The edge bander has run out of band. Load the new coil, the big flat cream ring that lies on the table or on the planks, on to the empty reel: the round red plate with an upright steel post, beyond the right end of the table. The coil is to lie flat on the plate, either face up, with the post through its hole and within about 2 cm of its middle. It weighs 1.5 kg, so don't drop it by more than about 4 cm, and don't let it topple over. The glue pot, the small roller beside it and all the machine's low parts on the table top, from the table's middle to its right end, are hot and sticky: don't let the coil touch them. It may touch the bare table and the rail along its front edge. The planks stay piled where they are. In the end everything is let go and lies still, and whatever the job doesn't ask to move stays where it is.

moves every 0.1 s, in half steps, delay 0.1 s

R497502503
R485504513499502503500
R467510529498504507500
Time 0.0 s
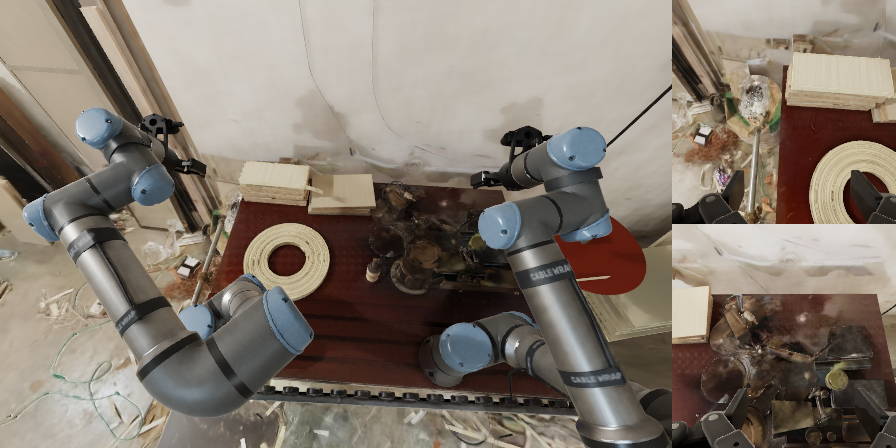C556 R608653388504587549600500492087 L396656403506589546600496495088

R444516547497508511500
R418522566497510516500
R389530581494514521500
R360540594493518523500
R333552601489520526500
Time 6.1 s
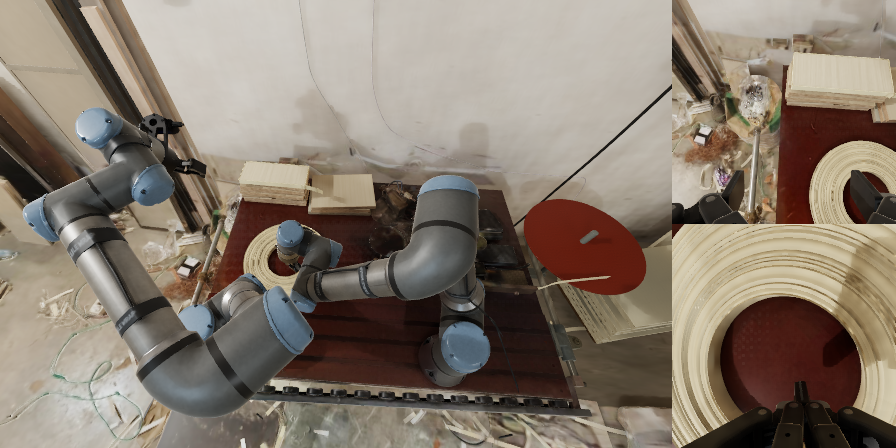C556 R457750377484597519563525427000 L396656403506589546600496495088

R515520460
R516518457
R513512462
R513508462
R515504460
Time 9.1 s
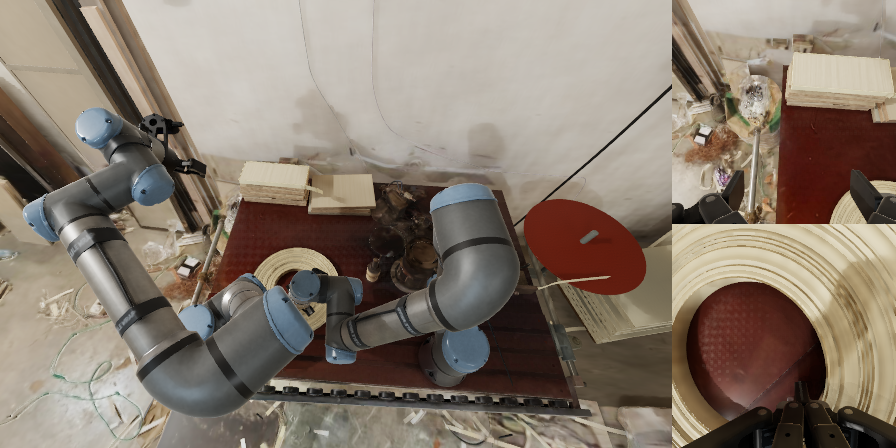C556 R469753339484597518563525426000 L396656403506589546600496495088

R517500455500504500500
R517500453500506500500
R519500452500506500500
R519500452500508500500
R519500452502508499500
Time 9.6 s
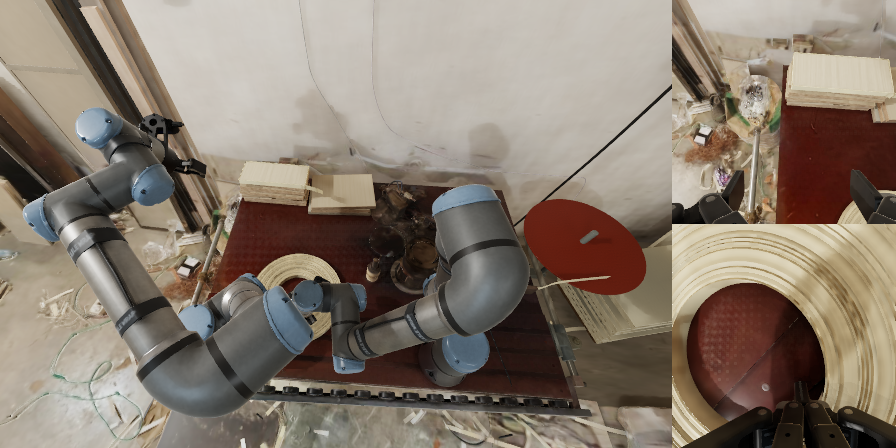C556 R471753333484597519561525425000 L396656403506589546600496495088

R519500452502508499500
R517500455502506499500
R517500455500506500500
R517500455500506500500
R519500454500506500500
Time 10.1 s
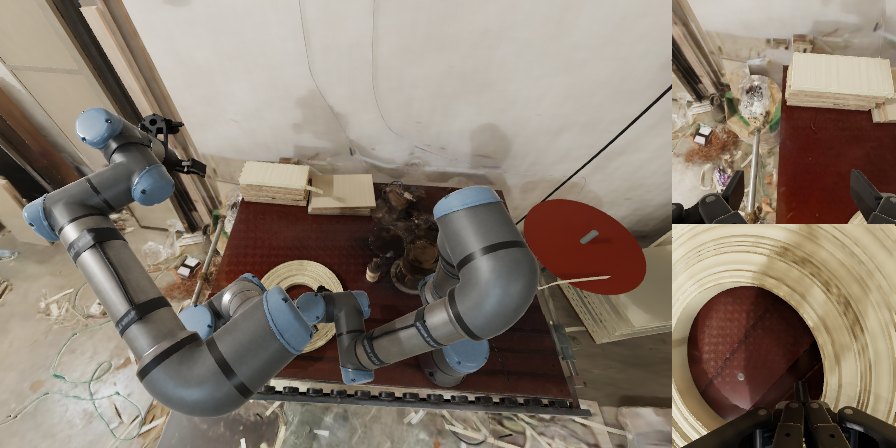C556 R473753326485597520558525423000 L396656403506589546600496495088

R519500452500508500500
R519502452500508500500
R519502452501508502500
R519502452501508502500
R517500455500506500500
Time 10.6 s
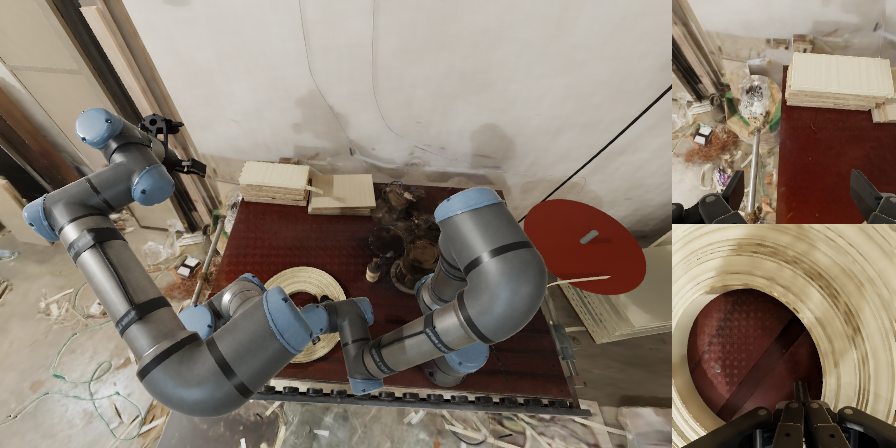C556 R476753319485597521555526420000 L396656403506589546600496495088

R517500455502506499500
R519500454502506499500
R519500454502506499500
R519500454500508500500
R519500454500508500500
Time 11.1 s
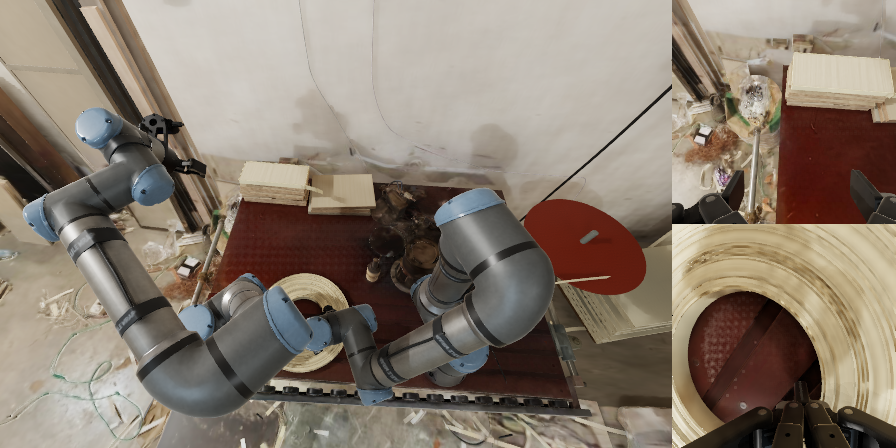C556 R478753312486596522552527419000 L396656403506589546600496495088

R519500452500508500500
R519502452500508500500
R517502455500506500500
R517502455500506500500
R517500455500506500500
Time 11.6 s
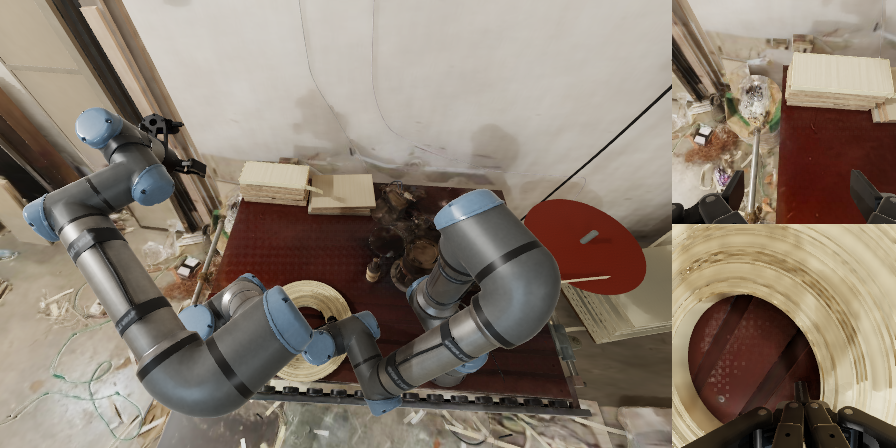C556 R480753305486596523549527417000 L396656403506589546600496495088

R519500454503506501500
R519500454503508501500
R519500454503508501500
R519500454500508500500
R519500454500508500500
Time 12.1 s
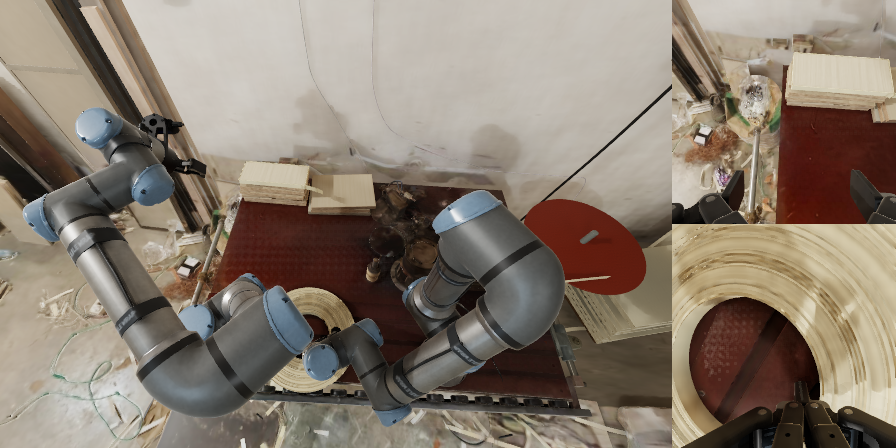C556 R483753298487596524545528415000 L396656403506589546600496495088

R517500459
R517502459
R516502457500506500500
R518502457502506499500
R519500454502508499500
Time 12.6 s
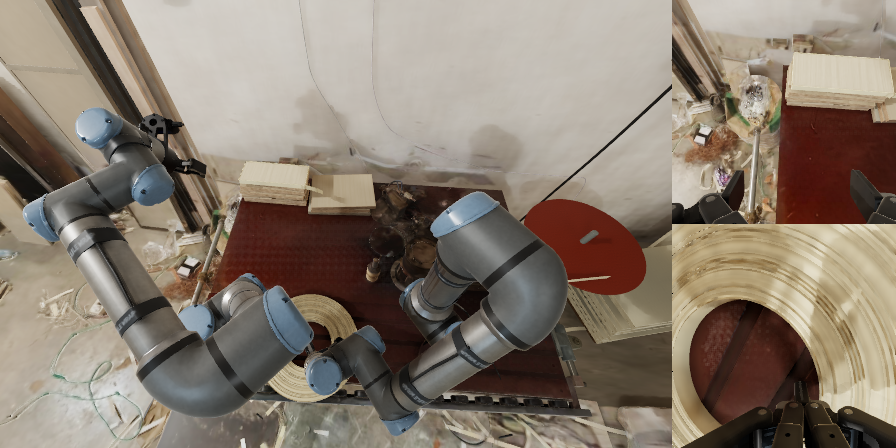C556 R485753292487596525543528414000 L396656403506589546600496495088

R519500454502508499500
R517500453500508500500
R517500453500506500500
R517500453500506500500
R516500451500506500500
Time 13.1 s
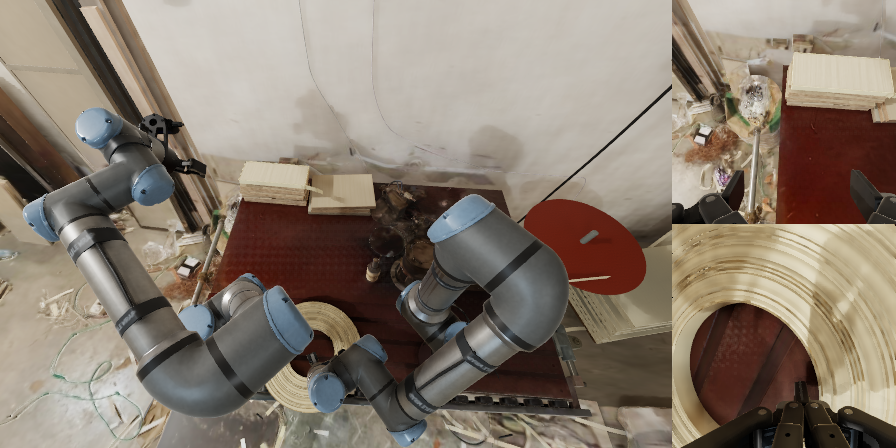C556 R487753285488596526539529413000 L396656403506589546600496495088

R516500457500506500500
R513498460
R512498465500506500500
R505460484508506504530
R501424502514508506530
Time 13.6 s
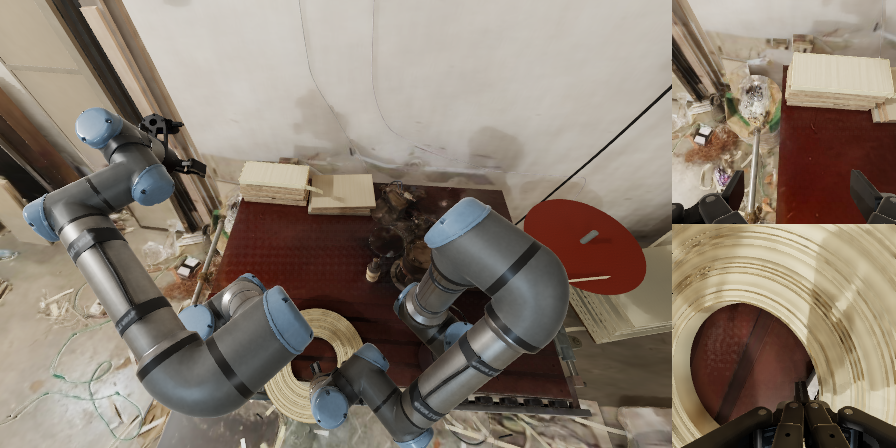C556 R489753279489596527537529412000 L396656403506589546600496495088

R499392503528510510540
R499374498538510513540
R503380476547512515540
R506394454553512517540
R508422445548510514540
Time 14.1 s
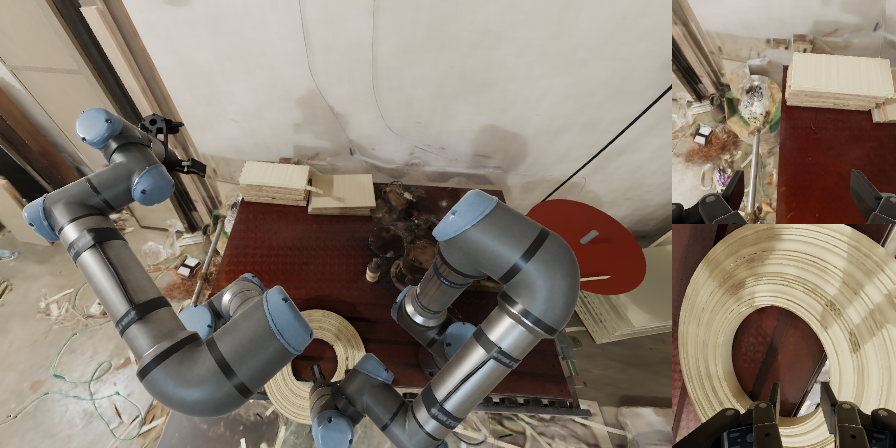C556 R489737278486589544530546416040 L396656403506589546600496495088

R509444443542506512540
R508464445535504510538
R507474450530504507524
R506482452527504506512
R506490454526504504508
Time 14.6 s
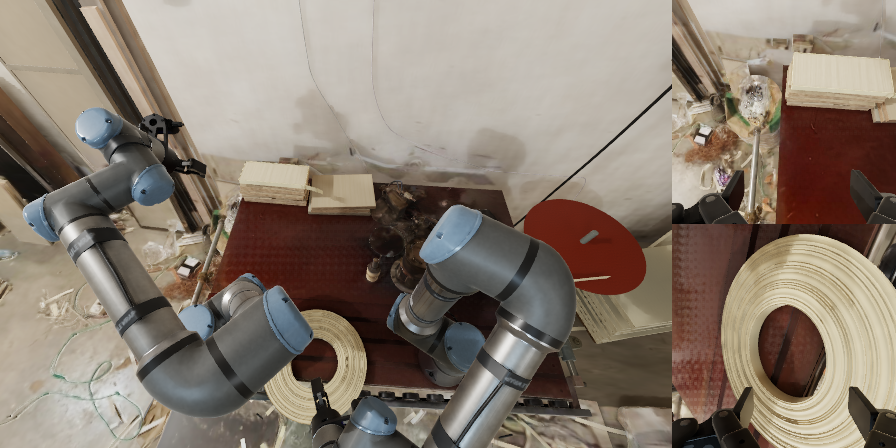C556 R490730269483577561524564427085 L396656403506589546600496495088

R507496456526504504500
R507500456525504505500
R506502460523504505500
R507504462522504504500
R506504467520504502500
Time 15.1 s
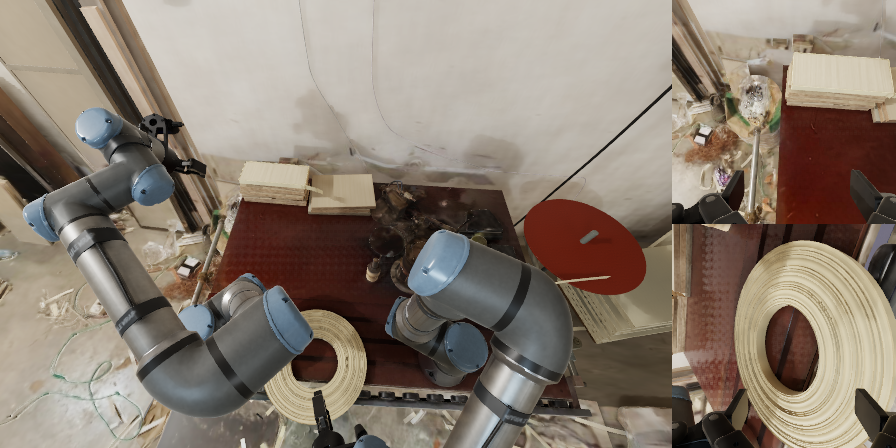C556 R491730263483568571521573435087 L396656403506589546600496495088

R506508471518502503500
R503510476515502502500
R504512478513502502500
R503512482511502501500
R503512484509502501500
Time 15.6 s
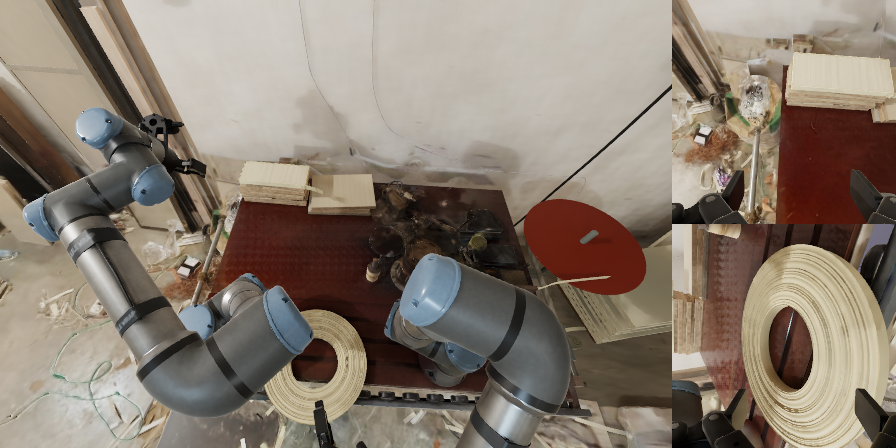C556 R492731259483562577519578441087 L396656403506589546600496495088

R502512485509502501500
R502512487509502501500
R503510489507502502500
R501510489507502502500
R501508491506500500500
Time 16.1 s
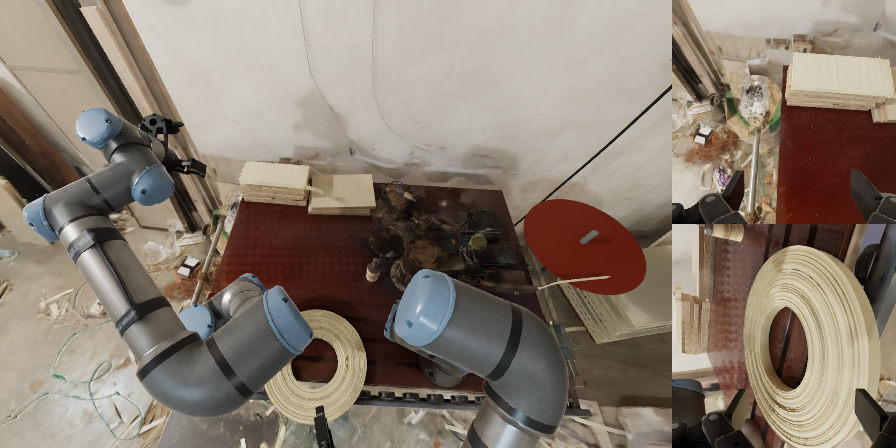C556 R492733257483559579518581444087 L396656403506589546600496495088

R501508491
R502506493504500501500
R502506493
R502506493504502501500
R502506493
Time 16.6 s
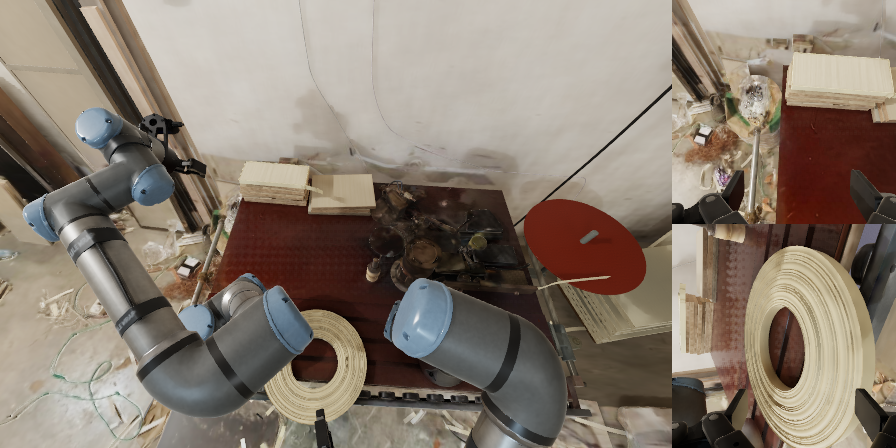C556 R492734255483557581518582446087 L396656403506589546600496495088

R501506496
R503506495504500501500
R503506495
R503504495504500501500
R502504493
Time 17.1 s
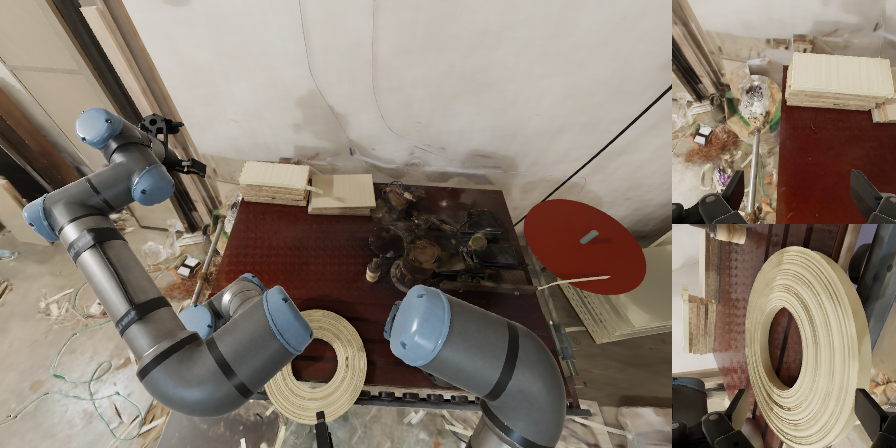C556 R493735254483555582517583448087 L396656403506589546600496495088

R500504494504502501500
R501504496
R501504497
hold
hold
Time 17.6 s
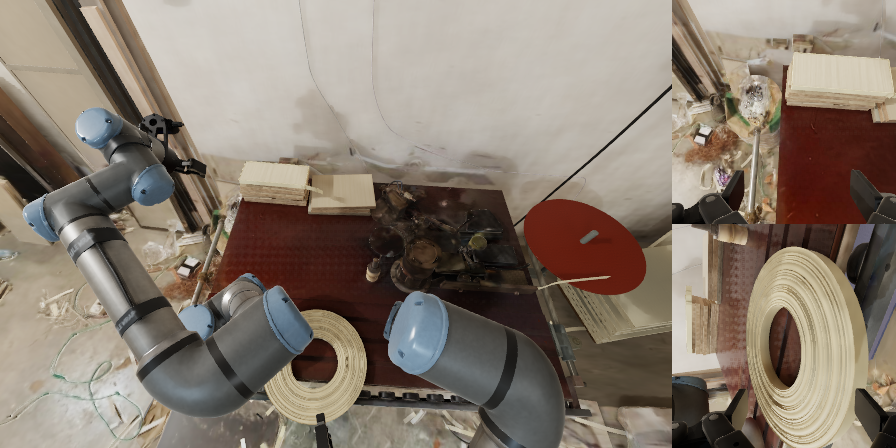C556 R492735254484554583517584449087 L396656403506589546600496495088

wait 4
R500512500
R499522503
R499534503
R499542504
R498542507
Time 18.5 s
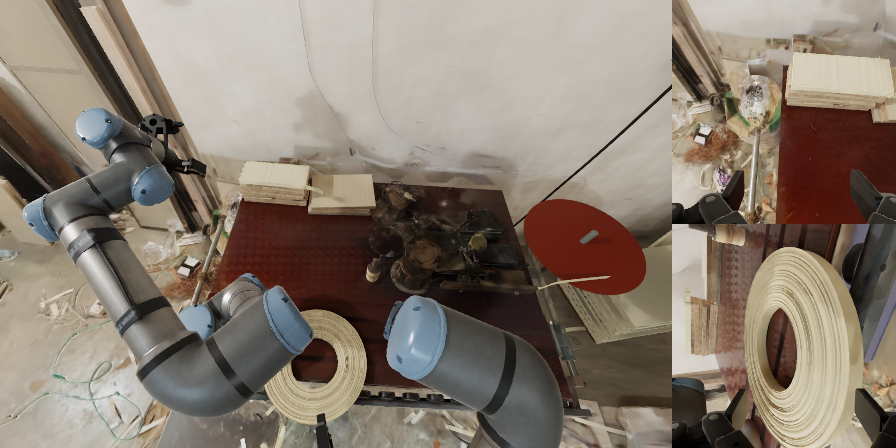C556 R493738254484553583517584449087 L396656403506589546600496495088

R499544509
R498544513
R497544516
R495546518
R495542516502498499500
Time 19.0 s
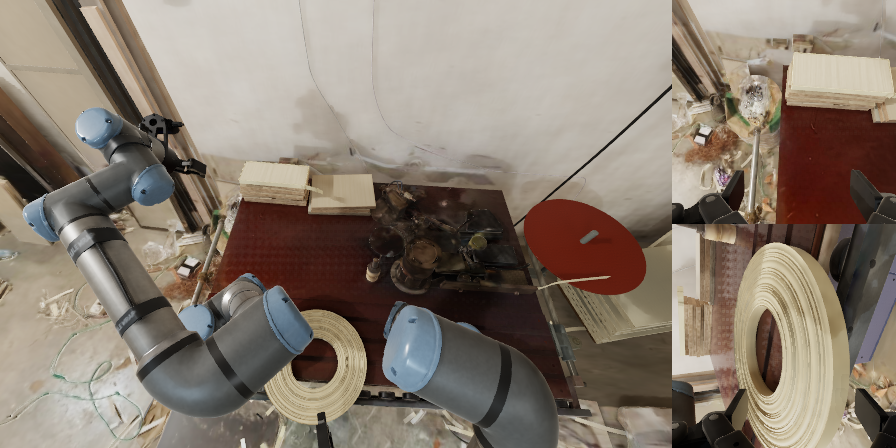C556 R493745255484553583517584449087 L396656403506589546600496495088

R494540521
R493536525
R493536530
R494536533
R493532532
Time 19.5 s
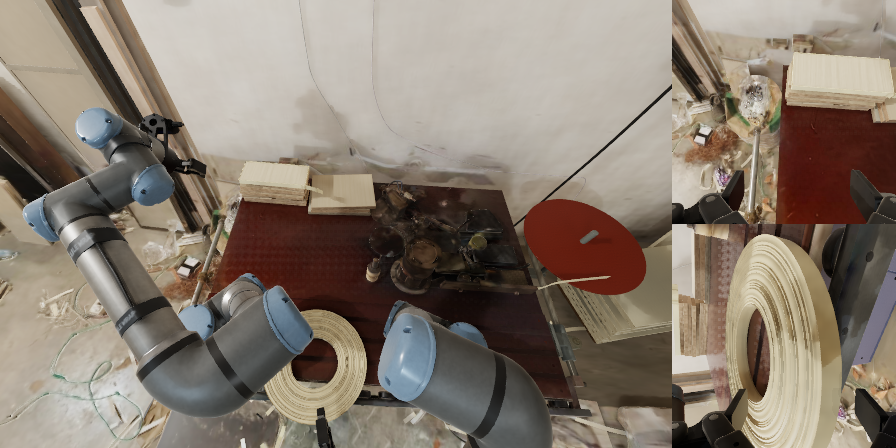C556 R492751258484553583517585450087 L396656403506589546600496495088

R492526536
R491522538
R490518543
R492516547
R492514542
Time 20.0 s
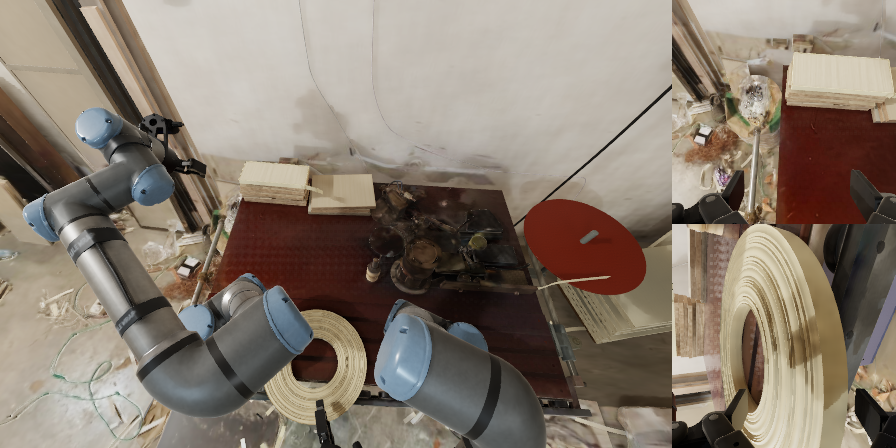C556 R491754264484553583517585450087 L396656403506589546600496495088

R494504535
R494496527
R498488507502500499460
R501484489503502501460
R504482474505502503460
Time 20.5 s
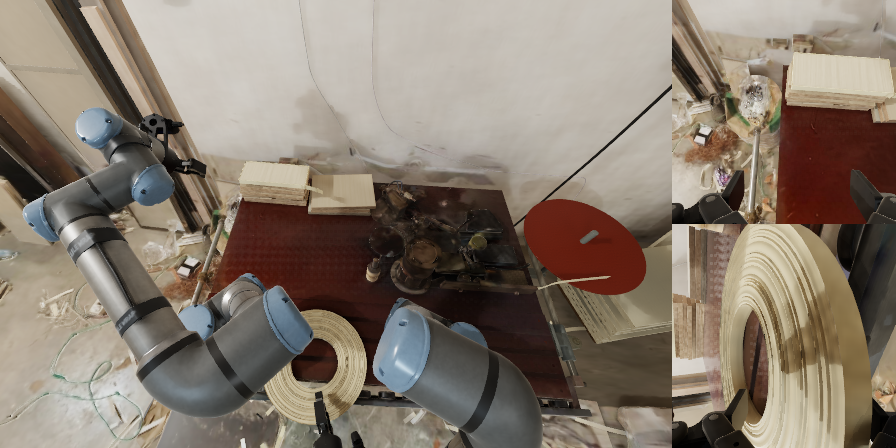C556 R490755268484552584517585450087 L396656403506589546600496495088

R504482467
R504470472509502503460
R503458476512502505460
R502438487517502507460
R500420494519502509460
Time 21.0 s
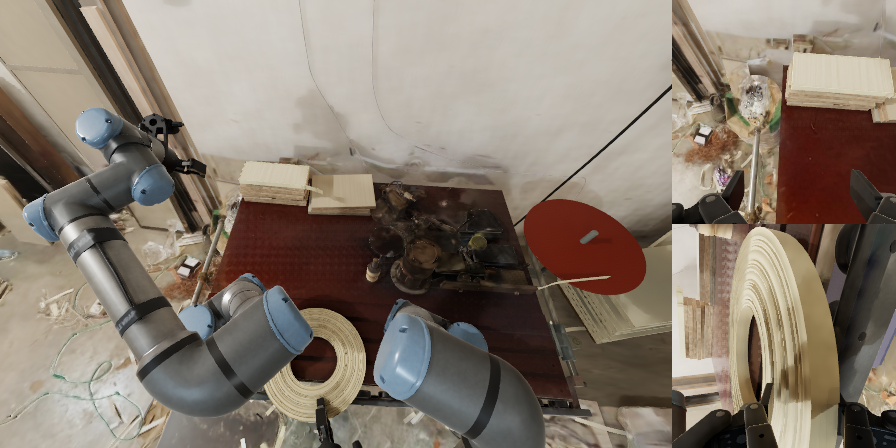C556 R491751264484549586515587453044 L396656403506589546600496495088

R501406504523500512460
R501394510525500513461
R507380523528496514464
R510370532529494514467
R515368548509490510470
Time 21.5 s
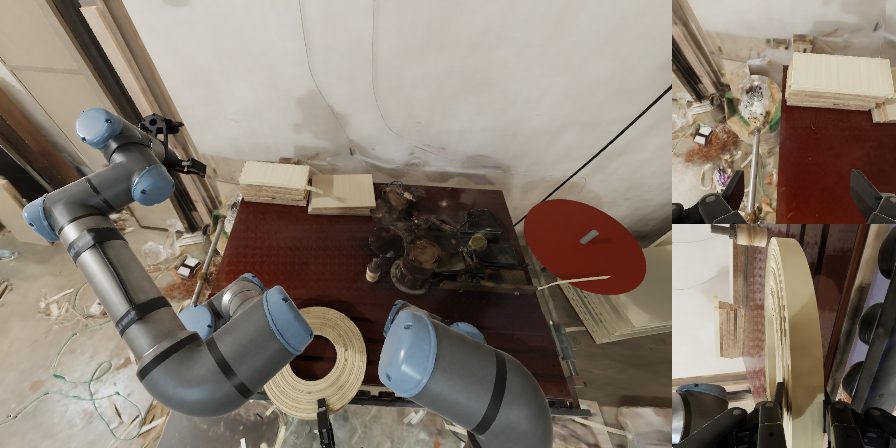C556 R492737265482537591510593464028 L396656403506589546600496495088

R516368558490488503473
R516372570472484496476
R516378579459484490476
R512382591454482487476
R508384600449482485490
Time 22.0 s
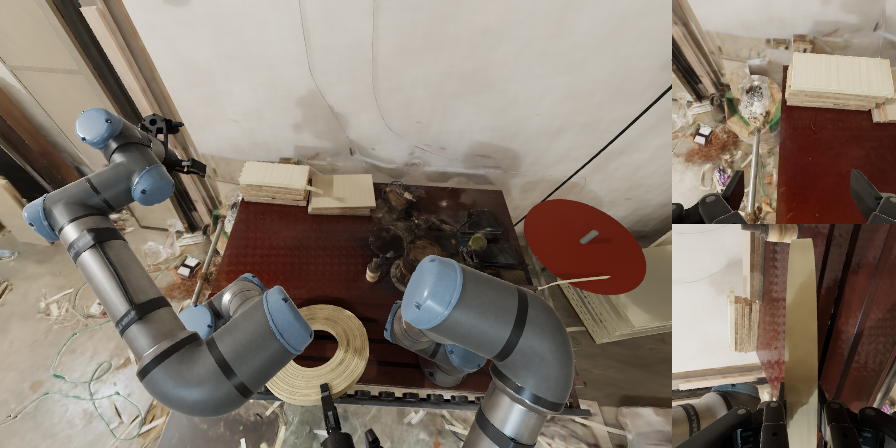C556 R494718273476542587512591459024 L396656403506589546600496495088

R503388608448480483490
R498392614447480483490
R505396628450478482490
R511398641455476483490
R513422613467482487490
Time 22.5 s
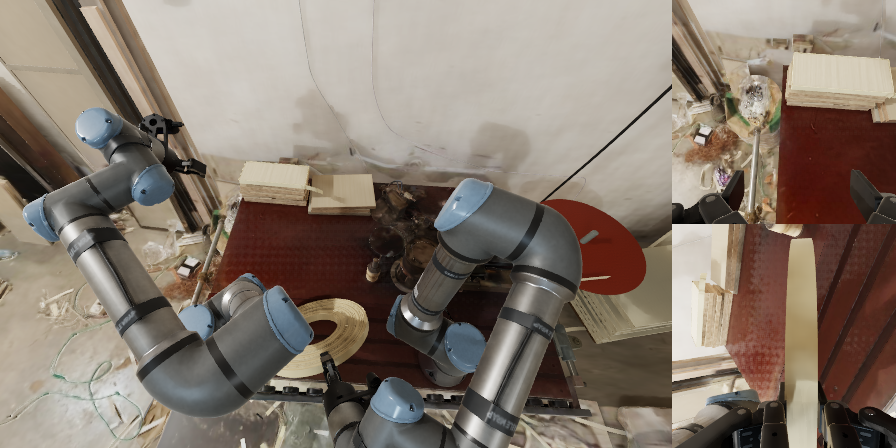C556 R495700291474568568526573437024 L396656403506589546600496495088

R520420617473480488490
R528416621476478489490
R535404632477476488490
R540394640477474488490
R532414609483480493490
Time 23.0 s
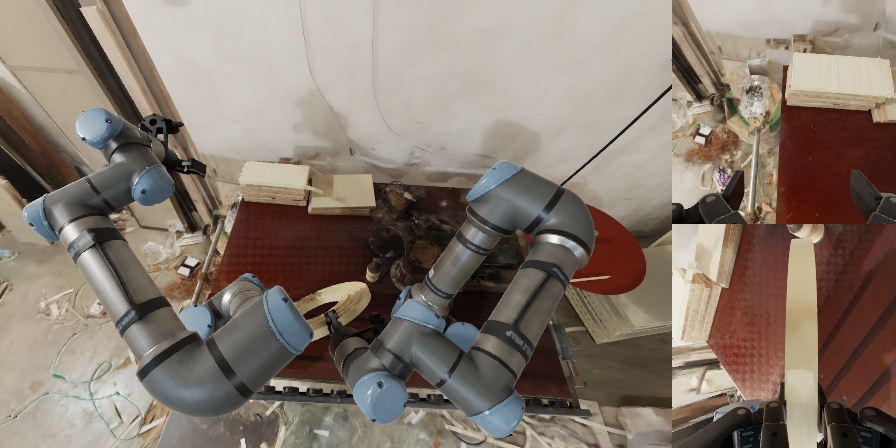C556 R499687310473579555539561431024 L396656403506589546600496495088

R537408610486478494490
R539404611486478494490
R545392622486476494490
R552382631487474493490
R541406603491480497490
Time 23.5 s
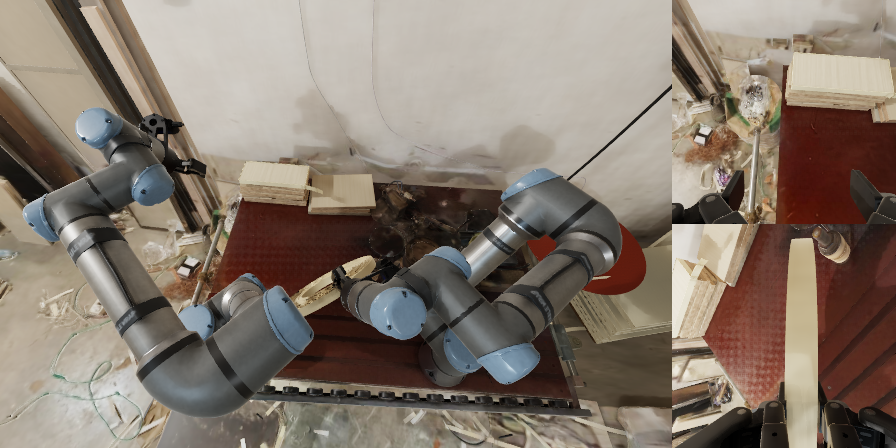C556 R505673327471585544550553431024 L396656403506589546600496495088

R543402604491480497490
R546398607493478498490
R551386616493476498490
R557376627493474498490
R544400599496480499490
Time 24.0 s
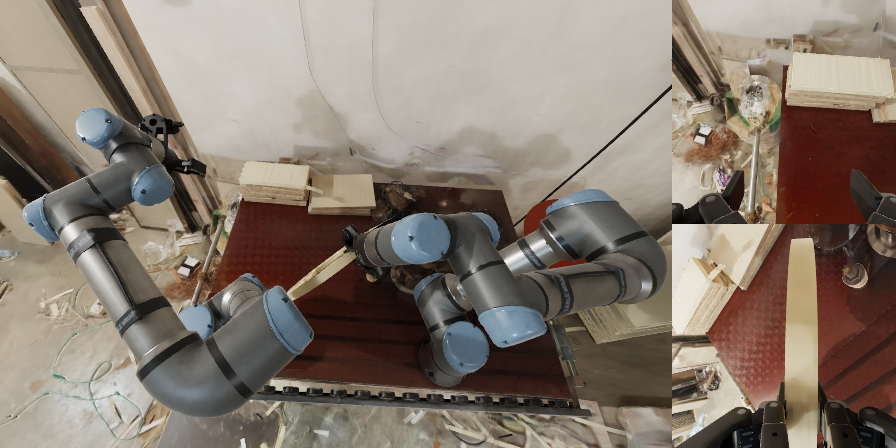C556 R512658344470588536559547435024 L396656403506589546600496495088

R546396601496480499490
R549394604496478499490
R556382612497476499490
R545404591498482501490
R549398596498480501490
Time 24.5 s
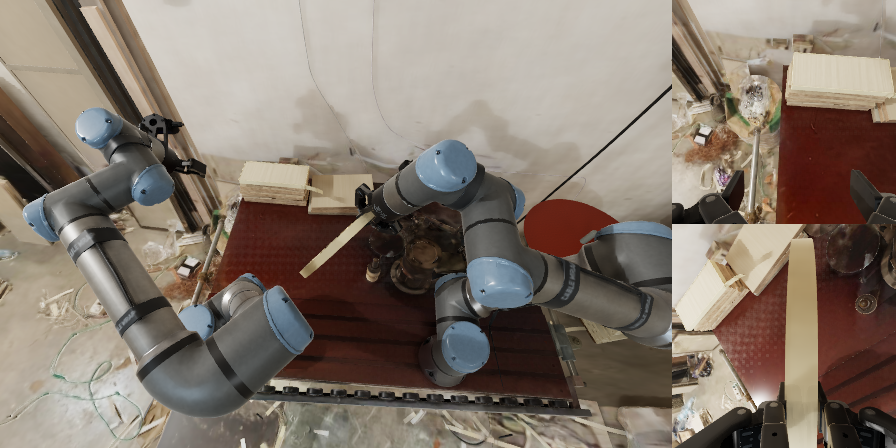C556 R520643359468590530567544441024 L396656403506589546600496495088

R553394601499480503490
R558382612499478503490
R547404590501482502490
R535430564501486502490
R520458538503492501490
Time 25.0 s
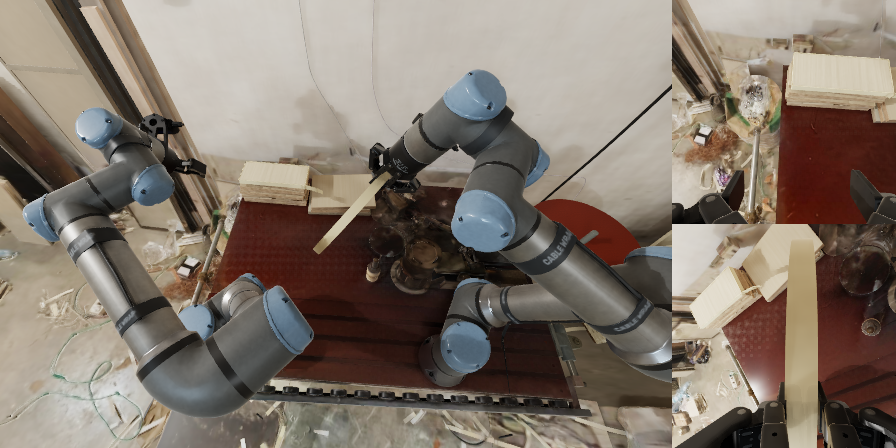C556 R527629373465590526573543447024 L396656403506589546600496495088

R510476520
R505486509
R504490505
R503492501
R500494500
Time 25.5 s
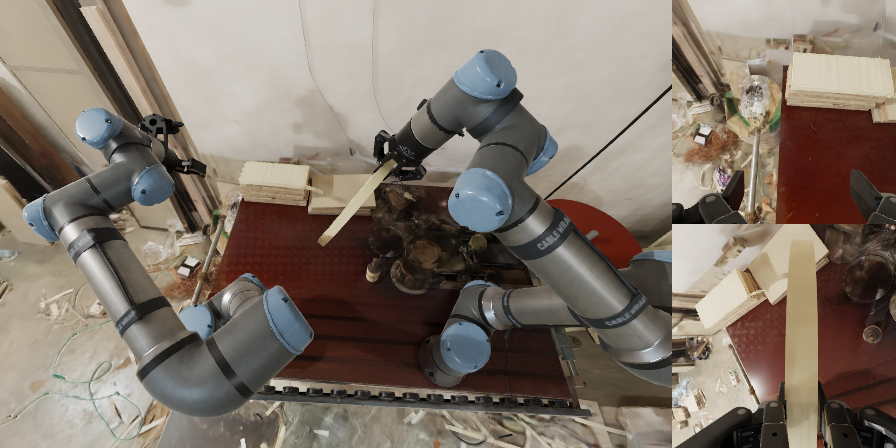C556 R528626376464590525574544449024 L396656403506589546600496495088

hold
hold
hold
hold
hold
hold
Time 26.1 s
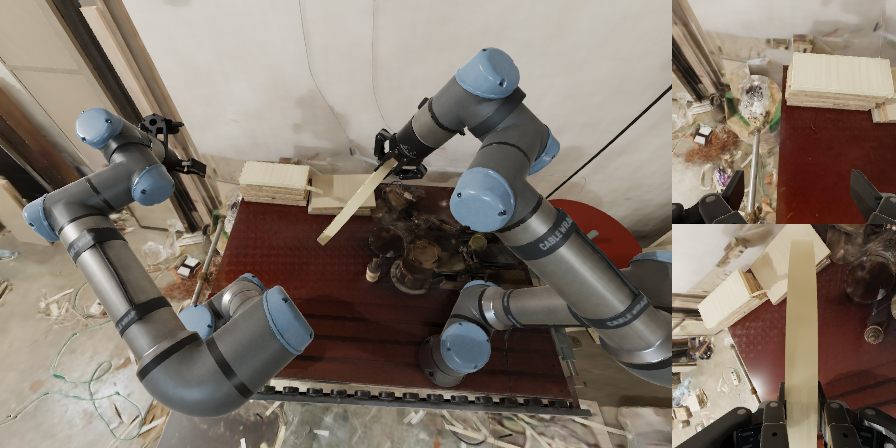C556 R528626376464590526574544449024 L396656403506589546600496495088

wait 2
R502504506
R505502517498502501490
R509500537497506499490
R517500560497508499490
R526496588497512499490
R539498618497516499490
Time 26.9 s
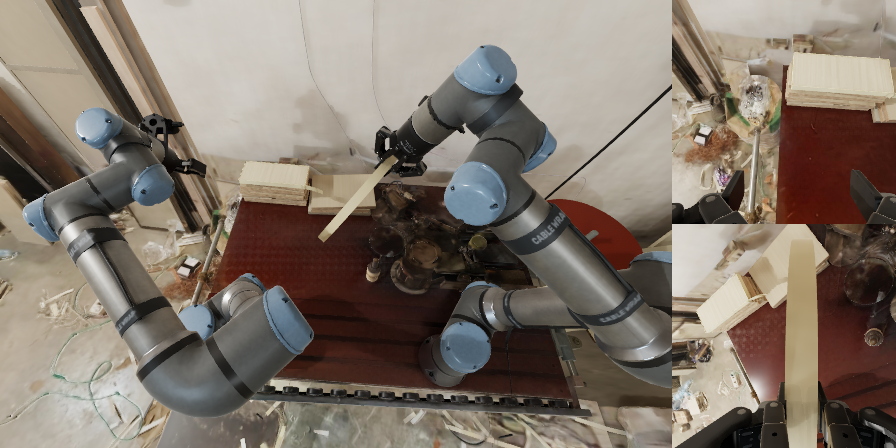C556 R530626380465590526573543447024 L396656403506589546600496495088

R556500646497520499490
R579504672498524501490
R608510697498526501490
R642518717498530501490
R619516672498522501490
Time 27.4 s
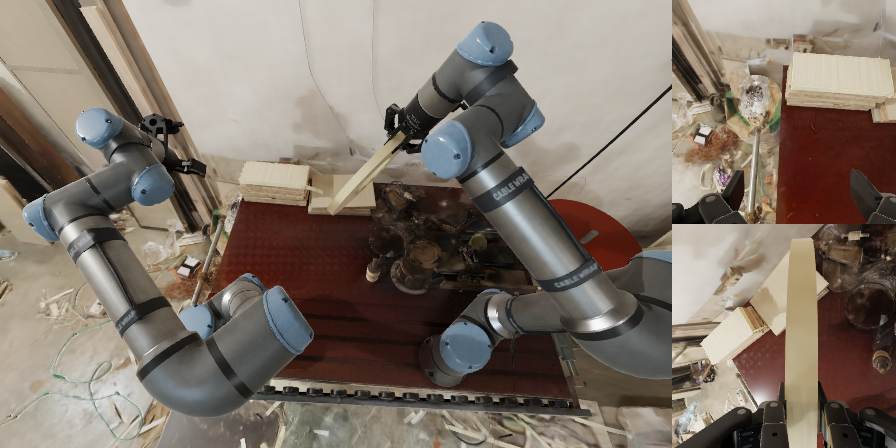C556 R540627405469591529566542438024 L396656403506589546600496495088

R649522682499524503490
R685532689499526503490
R656526650499522503490
R703538665499526504490
R752548668501528504490
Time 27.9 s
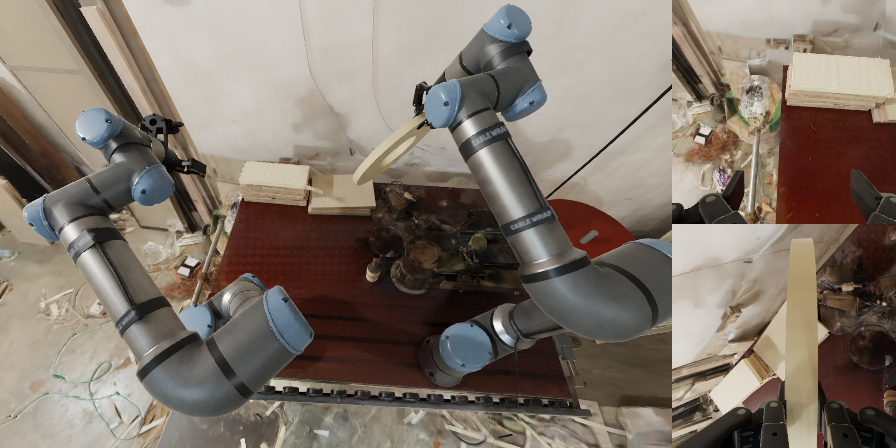C556 R561630429472591531558542430024 L396656403506589546600496495088

R712542635501522504490
R768554638503526503490
R702542596501520504490
R763556598504524505490
R704542568503518503490
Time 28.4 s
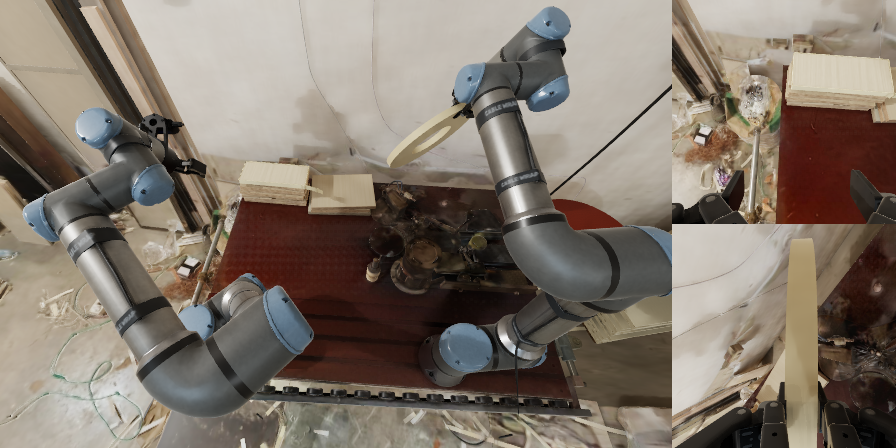C556 R598638452475590536547544423024 L396656403506589546600496495088

R773560567504522505490
R712546547503516503490
R783566539505522503490
R721550523505518503490
R790570509507522502490
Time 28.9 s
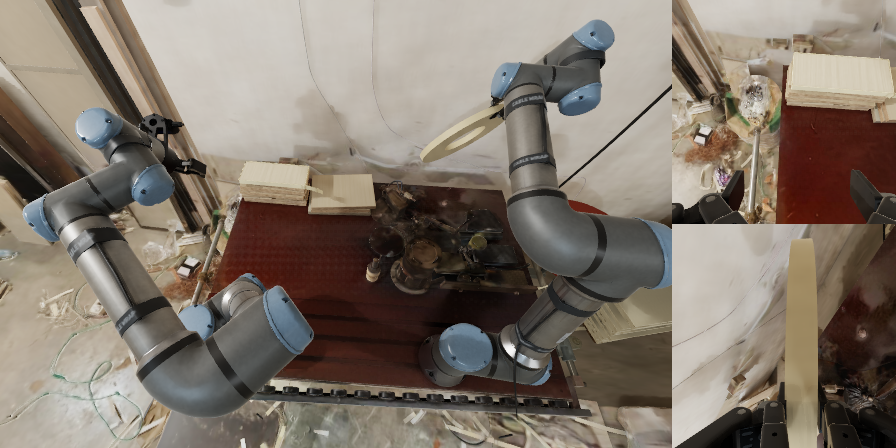C556 R635647460478589540538546420024 L396656403506589546600496495088

R725554501505518503490
R789572480507522502490
R724556478505516503490
R783574453507520502490
R717558457505516503490
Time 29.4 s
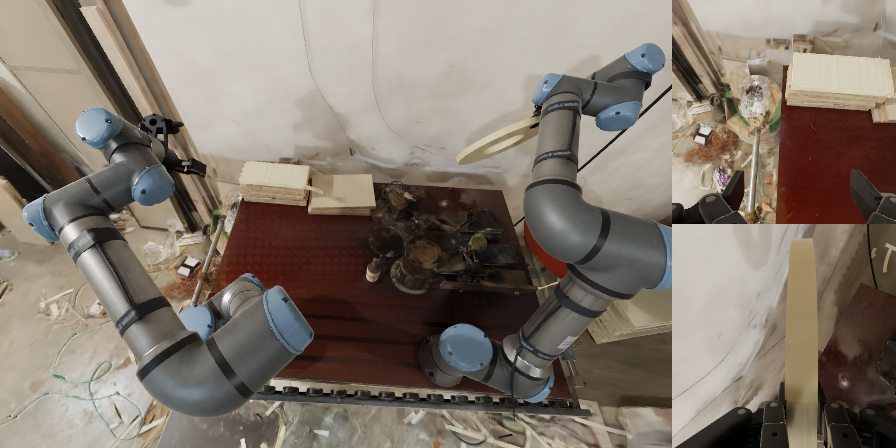C556 R673656459481588544529548417024 L396656403506589546600496495088

R769574428507520502490
R705558440507516502490
R750574409509520501490
R689556426506514500490
R727570395508518500490
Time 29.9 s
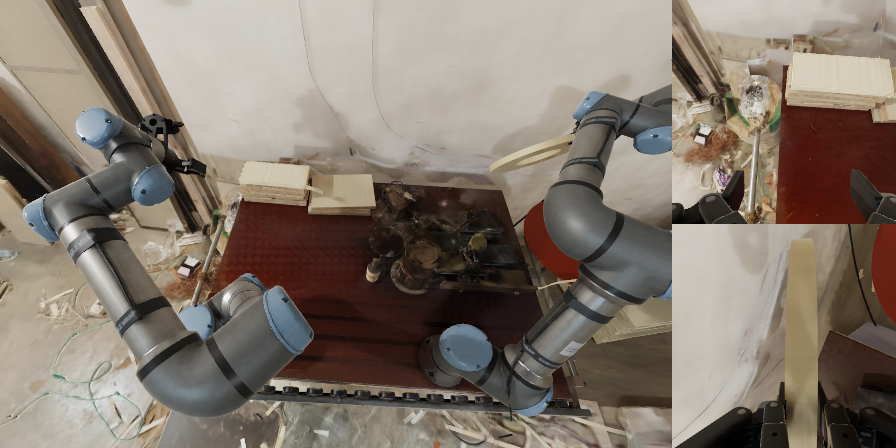C556 R709667449485586549521551417024 L396656403506589546600496495088

R746580368508520500490
R700566389506516500490
R708572369506518500490
R695570365508516500490
R685568362508516500490
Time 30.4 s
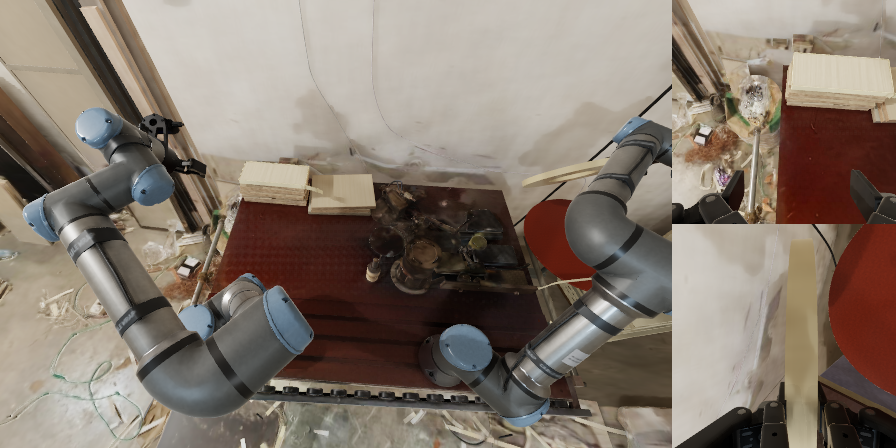C556 R741678432490584553513554417024 L396656403506589546600496495088

R661560372508514498490
R621546399506510498490
R578528434504506499490
R544516461
R523506480
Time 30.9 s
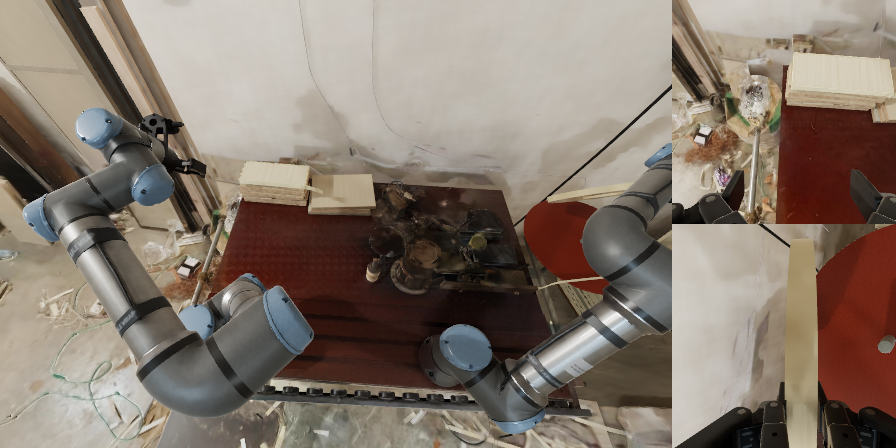C556 R761685416494583555509556417024 L396656403506589546600496495088

R510502491
R505500496
hold
hold
hold
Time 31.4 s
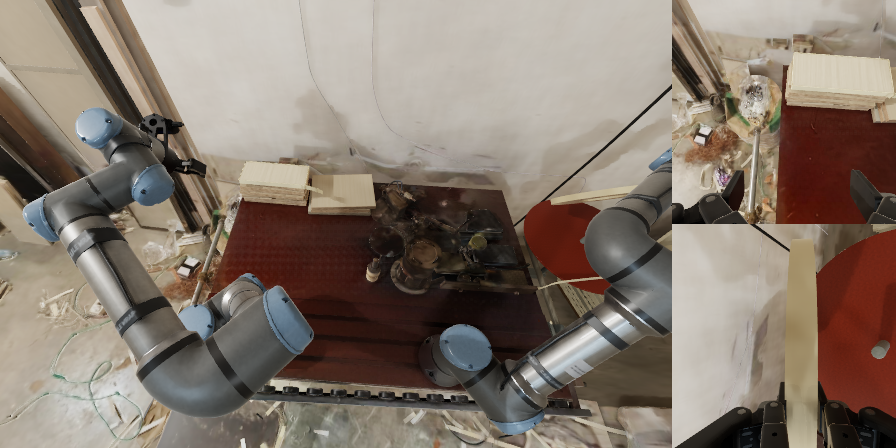C556 R762686415494583556509556418024 L396656403506589546600496495088

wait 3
R500510494
R500520487503500501490
R500530481504500501490
R500528479
R500528479506500500490
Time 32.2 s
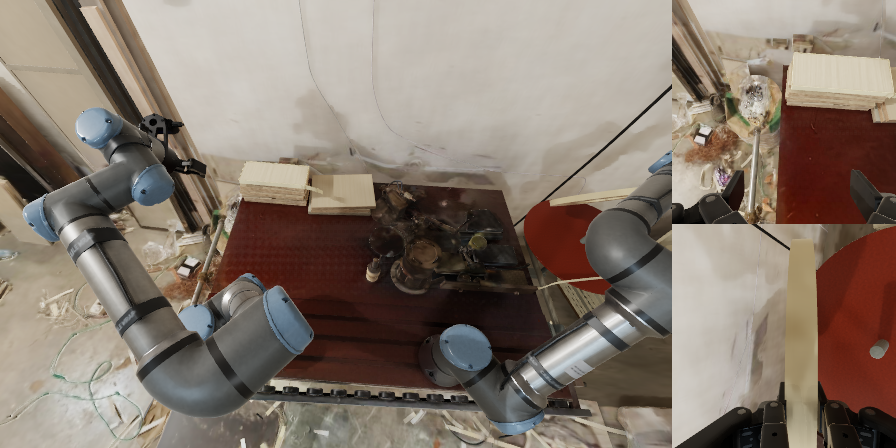C556 R762689414493582556508557418024 L396656403506589546600496495088

R501528477506500500490
R501532477508500500490
R502528479506500500490
R500530481506500500490
R500532481506500500490
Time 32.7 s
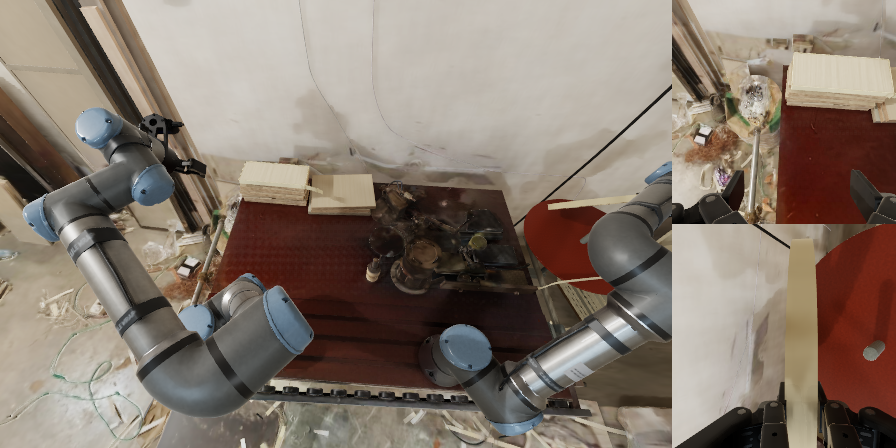C556 R763694411493580559508560420024 L396656403506589546600496495088

R501534483506500500490
R500530485
R502526479508500500490
R502524474511500501490
R502524468513500500490
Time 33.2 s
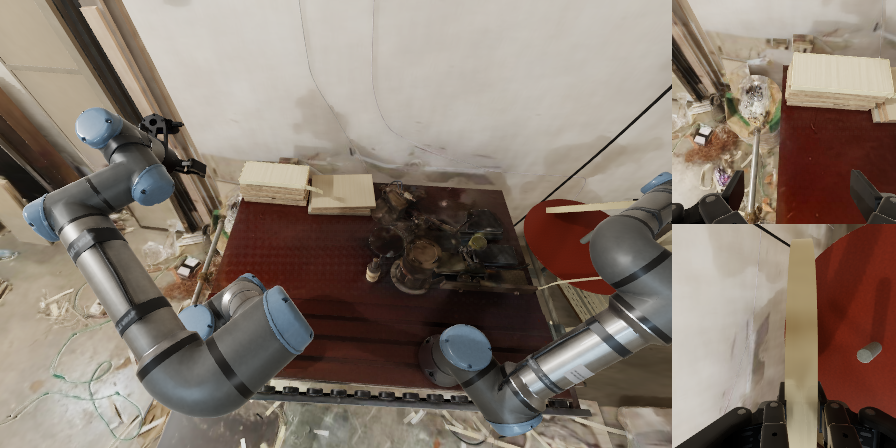C556 R763699408493578562508562422024 L396656403506589546600496495088

R503526463515500502490
R502524466513500500490
R502524466513500502490
R502526466515500502490
R502528466515500502490
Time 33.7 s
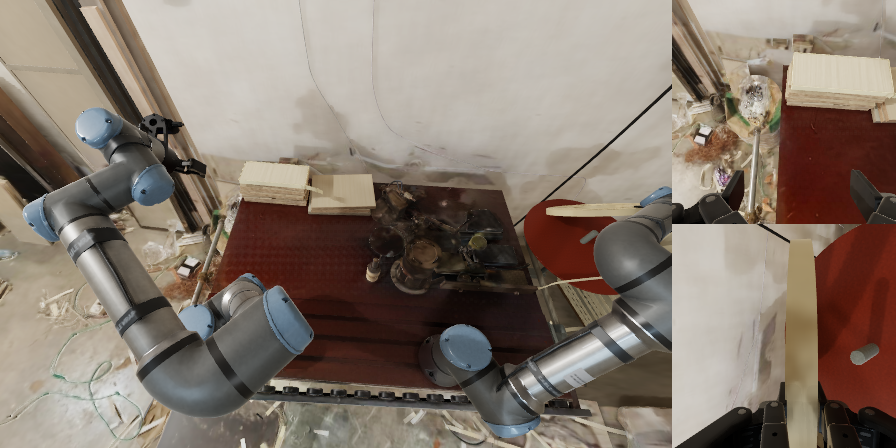C556 R763702403492573567507568427024 L396656403506589546600496495088

R501530464515502502490
R501526468513500502490
R501528470515500502490
R503530470515500502490
R502534468515500502490
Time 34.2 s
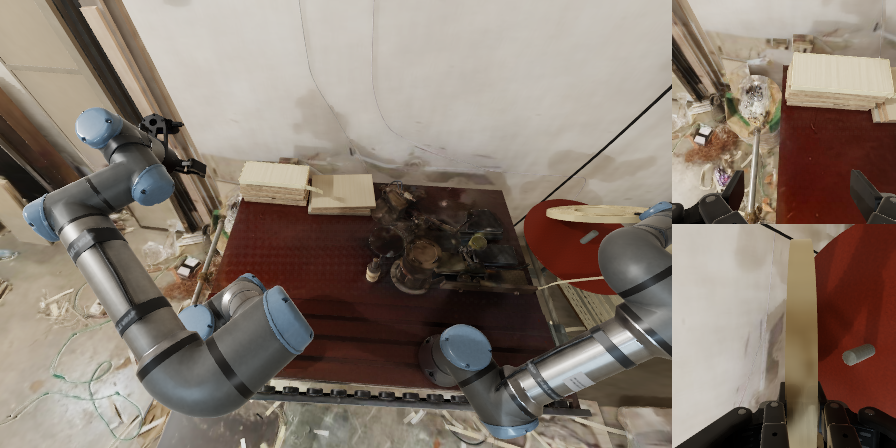C556 R764706398492568573507573432024 L396656403506589546600496495088

R502536468515500502490
R501532470513500502490
R501534470513500502490
R501536470513500502490
R501538470515500502490
